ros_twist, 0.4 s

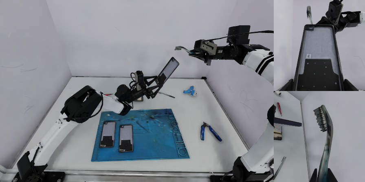R 462 -258 367, 58 76 -30, 63 -18 76, 15. L 399 -100 236, 22 -86 47, -97 -25 0, 73. Camera -168 5 656, 76 1 -65, 2 -100 1

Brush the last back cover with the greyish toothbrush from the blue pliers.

right_twist: {linear: {x: -0.095, y: 0.018, z: -0.072}, angular: {x: -0.56, y: -0.17, z: -0.11}}
right_gripper: {position: 0.000}
left_twist: {linear: {x: -0.057, y: 0.069, z: -0.080}, angular: {x: 0.63, y: 0.08, z: -0.14}}
left_gripper: {position: 0.063}
